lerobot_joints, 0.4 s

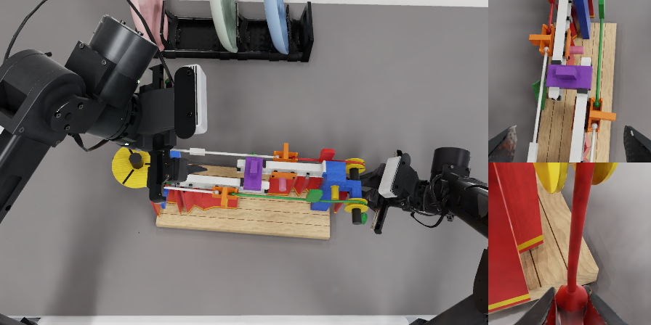R joints -17 96 43 -19 -62 -73, 320 -235 50, 33 79 -52, 92 -39 0, 16. L joints -35 92 114 -80 24 50, 265 47 319, 15 -58 -80, -99 -4 -16, 59. Camera -5 9 853, 42 -4 -91, 0 -100 4
{"right_j1.pos": -16.5, "right_j2.pos": 96.4, "right_j3.pos": 43.4, "right_j4.pos": -19.3, "right_j5.pos": -61.9, "right_j6.pos": -72.9, "right_grip.pos": 19, "left_j1.pos": -35.1, "left_j2.pos": 92.2, "left_j3.pos": 113.6, "left_j4.pos": -79.8, "left_j5.pos": 23.8, "left_j6.pos": 50.3, "left_grip.pos": 69}

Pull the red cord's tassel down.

{"right_j1.pos": -16.5, "right_j2.pos": 99.1, "right_j3.pos": 41.3, "right_j4.pos": -14.6, "right_j5.pos": -59.6, "right_j6.pos": -72.4, "right_grip.pos": 0, "left_j1.pos": -35.1, "left_j2.pos": 92.2, "left_j3.pos": 113.6, "left_j4.pos": -79.8, "left_j5.pos": 23.8, "left_j6.pos": 50.3, "left_grip.pos": 70}
